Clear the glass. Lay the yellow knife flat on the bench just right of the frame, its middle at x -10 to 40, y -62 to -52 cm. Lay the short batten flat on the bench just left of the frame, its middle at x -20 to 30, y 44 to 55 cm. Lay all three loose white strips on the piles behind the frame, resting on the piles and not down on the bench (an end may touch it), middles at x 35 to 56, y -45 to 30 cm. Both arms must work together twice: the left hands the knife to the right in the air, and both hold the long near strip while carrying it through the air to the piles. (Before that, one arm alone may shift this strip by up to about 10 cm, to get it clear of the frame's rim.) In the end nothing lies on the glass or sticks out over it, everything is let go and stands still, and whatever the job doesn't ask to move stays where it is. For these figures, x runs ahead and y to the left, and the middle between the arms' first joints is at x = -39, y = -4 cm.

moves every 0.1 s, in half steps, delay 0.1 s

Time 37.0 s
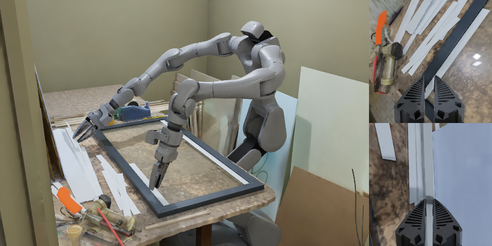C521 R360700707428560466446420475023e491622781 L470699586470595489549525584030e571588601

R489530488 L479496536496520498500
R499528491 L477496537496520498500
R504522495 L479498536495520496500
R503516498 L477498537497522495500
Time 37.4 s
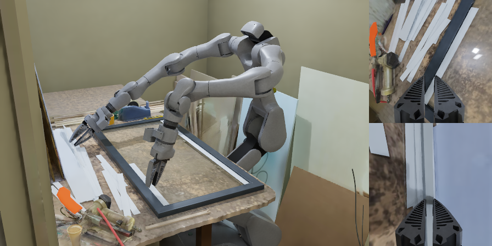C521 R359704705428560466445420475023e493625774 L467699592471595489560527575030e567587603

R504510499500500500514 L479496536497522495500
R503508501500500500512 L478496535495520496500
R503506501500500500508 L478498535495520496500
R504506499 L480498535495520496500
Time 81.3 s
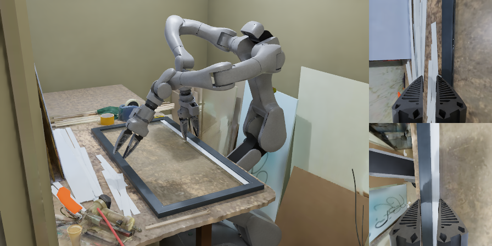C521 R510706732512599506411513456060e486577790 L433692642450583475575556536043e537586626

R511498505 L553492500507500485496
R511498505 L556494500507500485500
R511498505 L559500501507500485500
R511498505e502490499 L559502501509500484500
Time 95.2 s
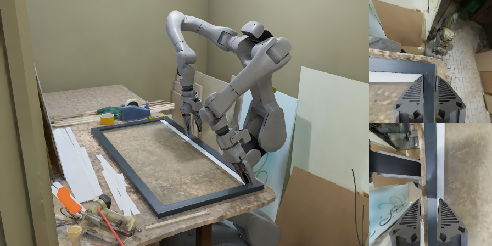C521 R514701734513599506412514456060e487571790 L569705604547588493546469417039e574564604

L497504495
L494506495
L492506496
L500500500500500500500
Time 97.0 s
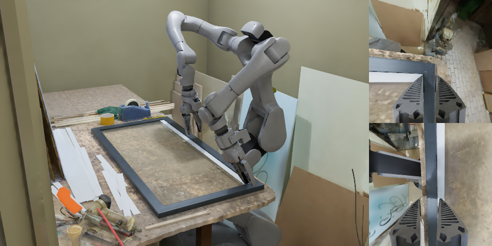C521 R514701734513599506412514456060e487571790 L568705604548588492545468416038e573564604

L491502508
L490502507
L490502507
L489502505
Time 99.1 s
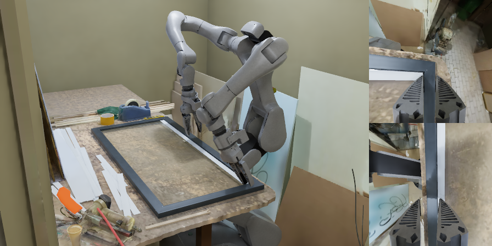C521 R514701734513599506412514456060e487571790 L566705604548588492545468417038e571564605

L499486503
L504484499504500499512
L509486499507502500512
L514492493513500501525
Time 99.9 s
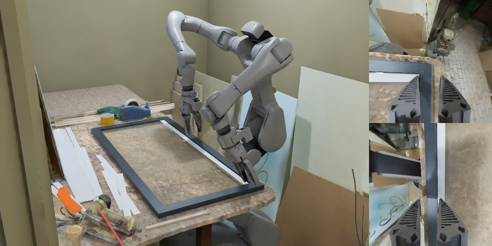C521 R514701734513599506412514456060e487571790 L570702601546589500544477413081e578565603

L510500490508500502511
L508500494507500500500
L508500494507500500513
L511502495506502501512e513512494
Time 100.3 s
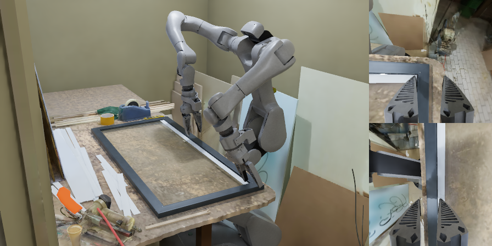C521 R514701734513599506412514456060e487571790 L571702599545589504544482412094e580566602

L513502494506502501507
L508502497
L504502499
L504502499
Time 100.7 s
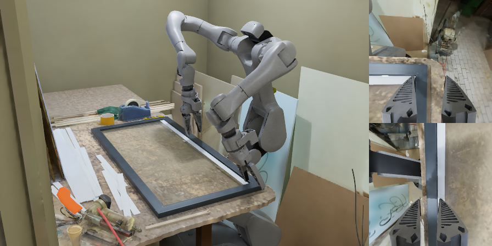C521 R514701734513599506412514456060e487571790 L572702598545589505544483412098e581568601

hold
hold
hold
hold
L501502502
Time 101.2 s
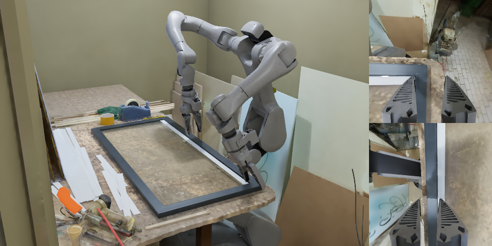C521 R514701734513599506412514456060e487571790 L573702598545589506544483412098e581568601

L499506503
L500506500
L501506497
L499506496
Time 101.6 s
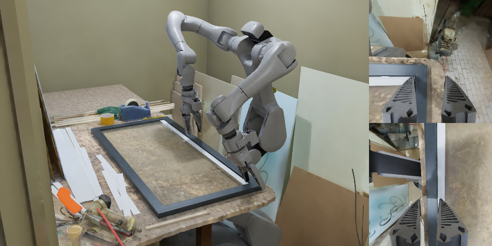C521 R514701734513599506412514456060e487571790 L573703598545589506544484412098e581568601

L502506496
L504502495
L504500495
L502502496
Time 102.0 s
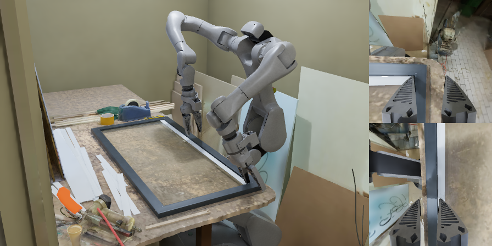C521 R514701734513599506412514456060e487571790 L573704597545589506544484412098e581569601

hold
L502502499
L502504499
L502504499
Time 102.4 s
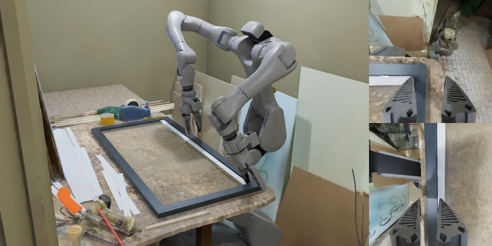C521 R514701734513599506412514456060e487571790 L573704597545589506544484412098e581569601

hold
L499502498
L499502498
hold
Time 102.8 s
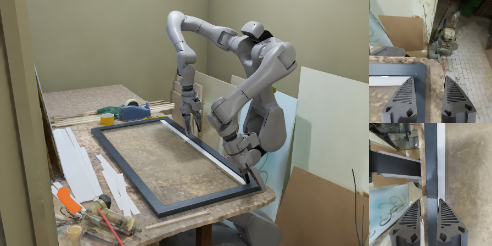C521 R514701734513599506412514456060e487571790 L573705597545589506544484412098e581570601

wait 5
L498500501
hold
L498500504
L497500507
L497500509
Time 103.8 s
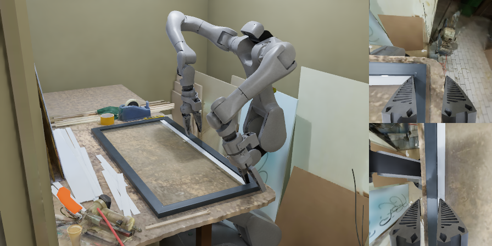C521 R514701734513599506412514456060e487571790 L573705597545589505544483412099e580569601

L498500511
L496500512
L495500513
L493502512
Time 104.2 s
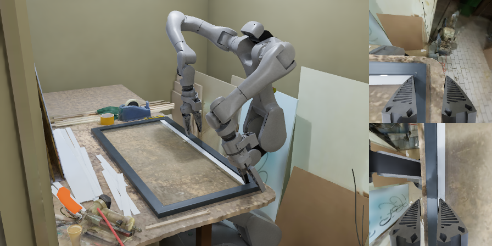C521 R514701734513599506412514456060e487571790 L572705597545589504543482411099e579569601

L492502510
L490502510
L488502508
L486502507
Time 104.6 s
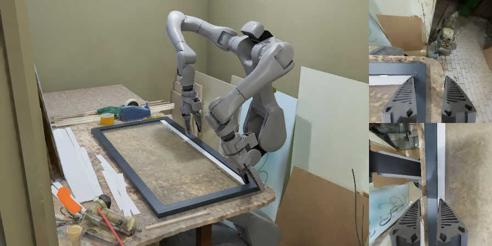C521 R514701734513599506412514456060e487571790 L572705597546589504542482411099e578569601

L483502507
L481504504
L500500500500500500500
L500500500500500500500
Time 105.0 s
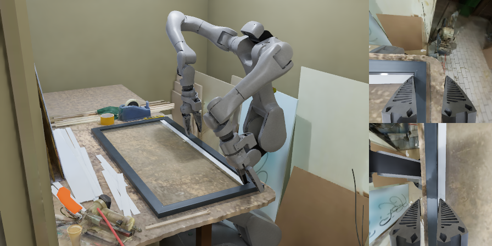C521 R514701734513599506412514456060e487571790 L571705596546589504542482411099e577570602

L497498502
L496498501
hold
hold
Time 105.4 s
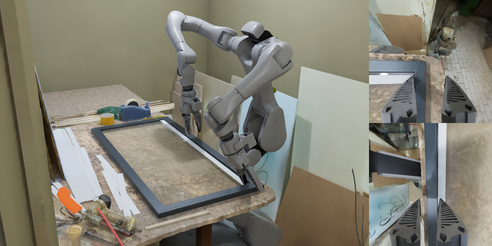C521 R514701734513599506412514456060e487571790 L571705596546589504542482411099e577569602

L497500507
L496500508
L495500511
L496500512
L495500513
L493502512
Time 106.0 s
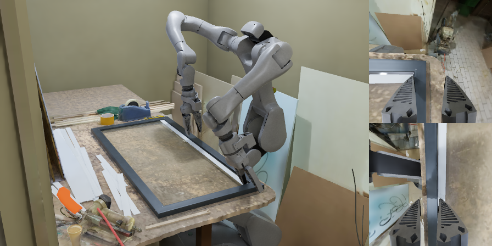C521 R514701734513599506412514456060e487571790 L570705596546589502542481411099e576569602

L492502510
L490502510
L487502509
L483502507
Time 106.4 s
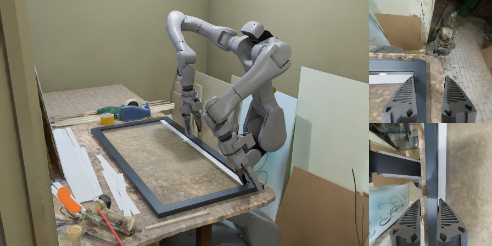C521 R514701734513599506412514456060e487571790 L569705595547588503541481411098e574570602

L482502505
L483502507
L483502507
L483502507
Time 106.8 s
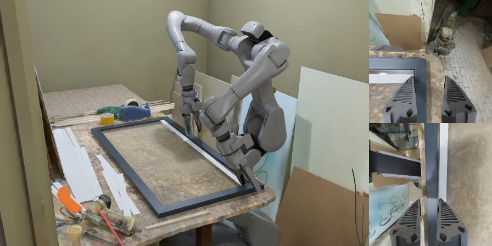C521 R514701734513599506412514456060e487571790 L568704595547588502541481411099e573570603

L500500500500500500500
L500500500500500500500
L497500502
L494500502
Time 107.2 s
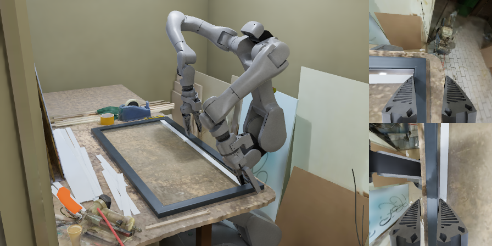C521 R514701734513599506412514456060e487571790 L567705594546589502542481411099e573570603

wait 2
L499500506
L497500509
L496500512
L496500512
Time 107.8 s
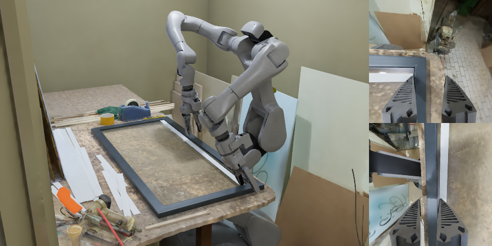C521 R514701734513599506412514456060e487571790 L567705594546589501541480411099e572570603

L493500512
L491500511
L488500511
L487502509
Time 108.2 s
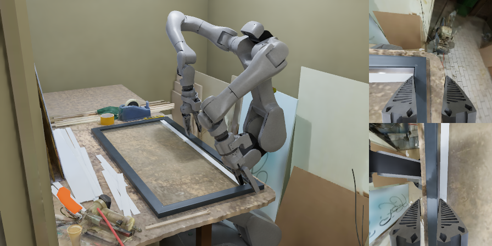C521 R514701734513599506412514456060e487571790 L566705594547588501540479411098e571570604

L487502509
L486502507
L483502507
L483502507
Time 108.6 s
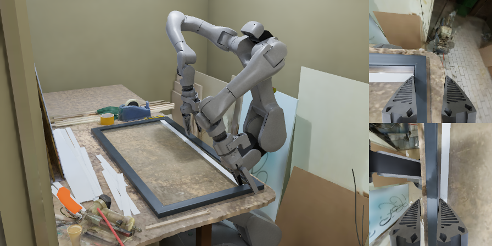C521 R514701734513599506412514456060e487571790 L565704593547588501540479411098e570570604

L500500500500500500500
L500500500500500500500
hold
L496500501
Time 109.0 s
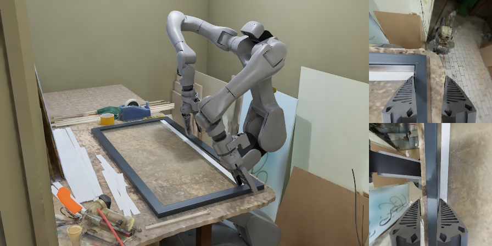C521 R514701734513599506412514456060e487571790 L564704593546589501541480411098e569570604

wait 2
L500494500
L500490500
R499500498498500501500 L499478503
R498500497 L498468508
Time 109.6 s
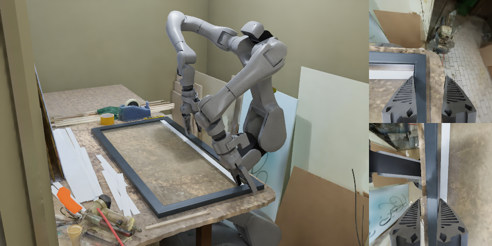C521 R514701734513599506412514456060e487571790 L564702593546589501541479411098e570568604

R498500494 L490470521498490501500
R497502492499502503500 L485476532494482502500
R495502489498502504495 L475484541488472503495
R493504490499500503495 L470490552486466505495
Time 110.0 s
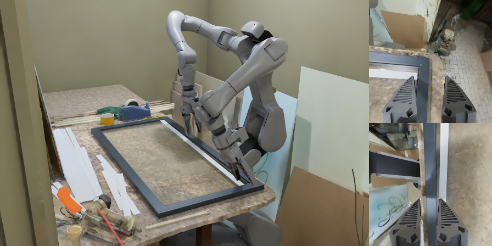C521 R513701732511599505411512456057e487571789 L562699600546589503554475420095e572563605

R495504489499500503495 L470494555486464505495
R494504487 L472494555486464505495e522482500
R494504487498502504495 L475494556486464505495e523484499
R493504486 L476496560488464503495
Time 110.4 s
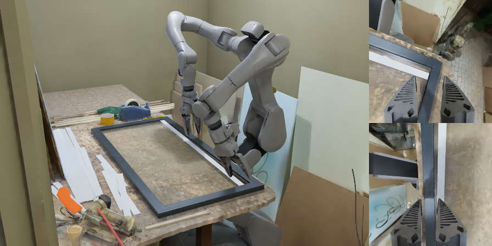C521 R512701730509600504411510456050e487571788 L557698611542591506573470439087e574558606

R494504485498502504495 L476496557488464503495
R493506483 L478496556487464502495
R493506486499502503495 L479494558487462502495
R491504484498502504500 L476494557485464503495e503488505
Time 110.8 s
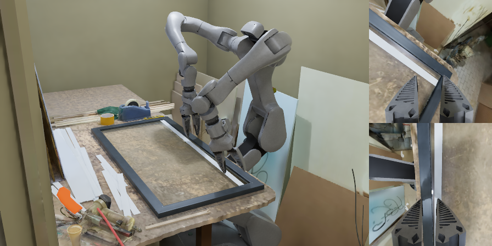C521 R511702727507600503410507457044e486572786 L552697622539592507587466463078e575556607

R491504484498502504495 L476496557486464505495
R491506484498502504500e499496484 L483498560488462503495
R491506484498500504495e499496481 L482498558487462502495
R491504484 L481496557487464502495
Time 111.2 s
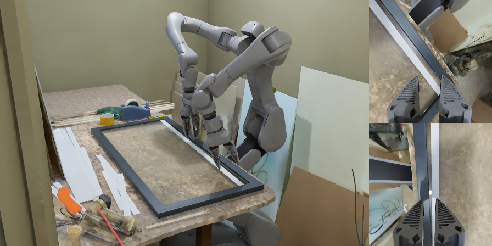C521 R510702725504600502410505457038e486572784 L547697633534594508594467487071e574554608

R489502483498502504500 L487500552487466499495
R491502484 L491500547488468501495
R497502488 L498502533492478498495
R498504489499502503495 L499502527492480503495
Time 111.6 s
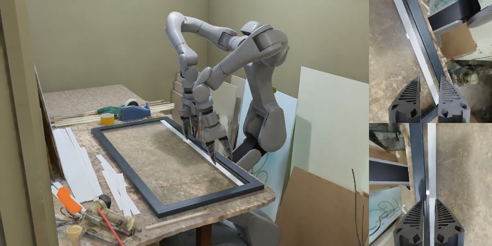C521 R509703723502600501410502457035e486572781 L543696642530595508594469512061e570552610

R497504488499502503495 L496504527491480508495
R496502491 L500502524494482509495
R495502493 L499502520493480515495
R497502492498500501500 L497502517492480520495
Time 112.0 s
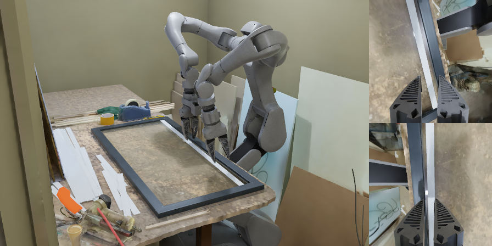C521 R508703721501600501409501458031e486572780 L541697646520598505594480526053e572554609

R497502492 L502502513494484516495
R498502494 L501500512496486515495e534524479
R498502494 L501502512494486516496
R498502494 L506504515496484515500
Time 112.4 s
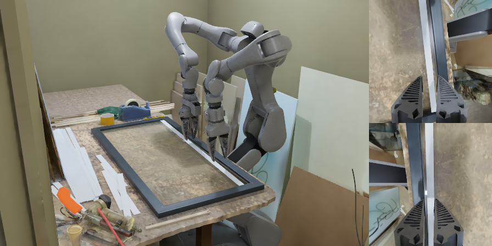C521 R508703721501600501410501457031e486572780 L539697648506600502593494536046e578557605

R498502494 L510504510498490508500
R498502494 L510504508499492506500
R497502492498502501500 L506502508497492507500e498492504
R498502494 L507504507498496504500e495486506
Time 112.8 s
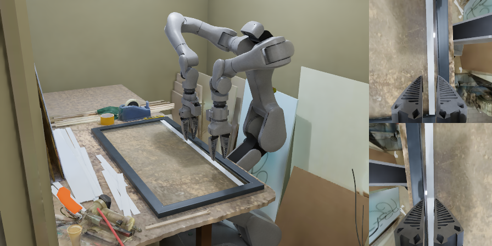C521 R508703720500600500409500458031e486572780 L541698649501600500591499542046e580560604

L496498505
L500498507
L502498506
L502500506
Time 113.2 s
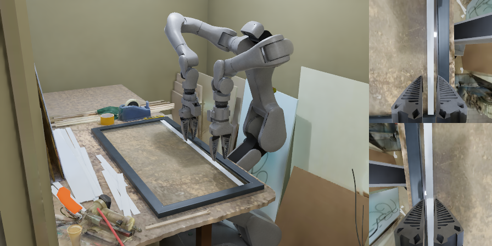C521 R508703720500600500409500458031e486572779 L540698649500600499591501542046e579559604

L502500506
L503500505
L502500503
hold
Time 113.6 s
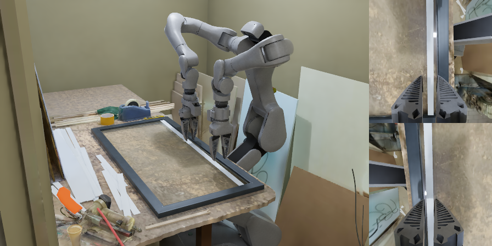C521 R508703720500600500409500458031e486573779 L540698649500600500591500542046e579559604

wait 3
R500504500
R497510499
R498508501
R497510502
R497512502
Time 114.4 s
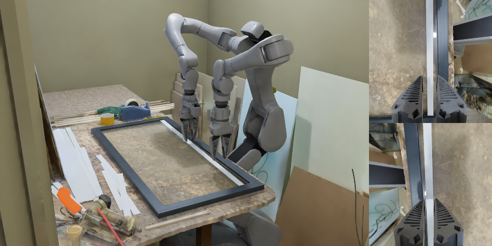C521 R508705719501600500409500458031e485574779 L540698649500600500591500542046e579559604

R497514502
R497512502
R497508502
R498508504
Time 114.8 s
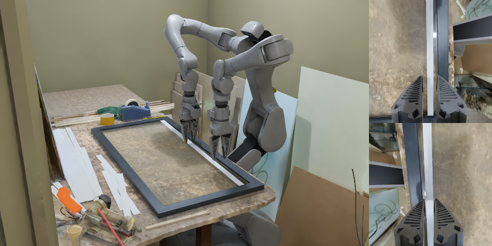C521 R508707719501600500409500458031e485575779 L540698649500600500591500542046e579559604

R498506504
R497504502
hold
hold
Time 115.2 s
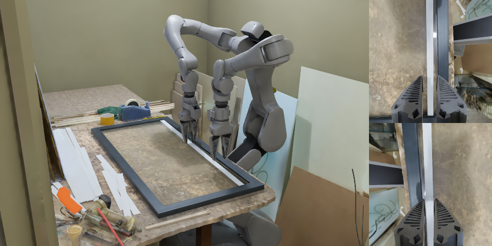C521 R508707719500600500409500458031e485575779 L540698649500600500591500542046e579559604

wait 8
R501502502
hold
hold
hold
hold
hold
hold
R500500500500500500495
R500500500500500500495
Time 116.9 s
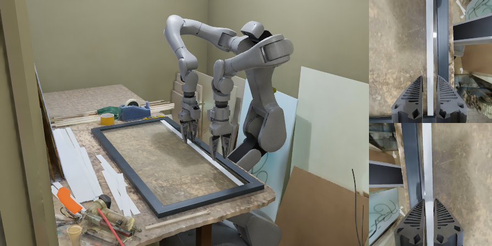C521 R507707720500600500409500458028e485575779 L540698649500600500591500542046e579559604

R500500500500500500495
R500500500500500500495
R500500500500500500495
R500500500500500500495
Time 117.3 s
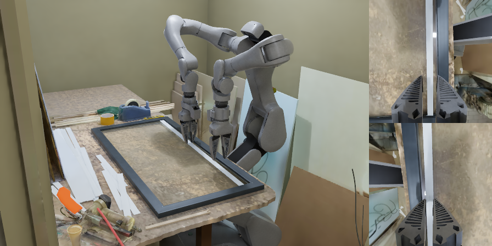C521 R507707720500600500409500458023e485575779 L540698649500600500591500542046e579559604

R500500500500500500495
R500500500500500500495
R500500500500500500507
hold
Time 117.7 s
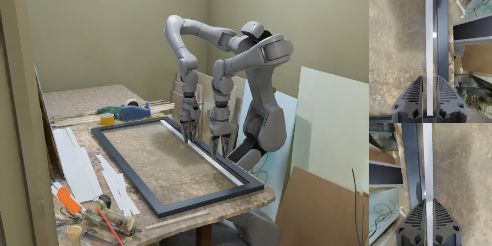C521 R507707720500600500409500458022e485575779 L540698649500600500591500542046e579559604

hold
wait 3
R500498500500500500505 L500504500
R500496500 L500508500
R500490500 L499518498
